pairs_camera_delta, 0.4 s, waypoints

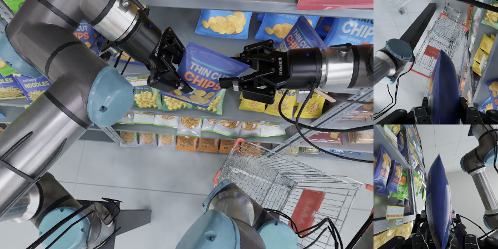R 77 -104 518, -97 -1 26, -13 87 -47, 47. L 3 -97 560, 64 43 63, 14 -88 46, 45. Camera 840, 0 -31 -95

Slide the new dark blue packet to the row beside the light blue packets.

R: position x=+1 y=+1 z=+4 rotation rx=+3.2 ry=-17.5 rz=+9.7 grip=-39 | L: rotation rx=+0.0 ry=-0.1 rz=+0.0 grip=-39
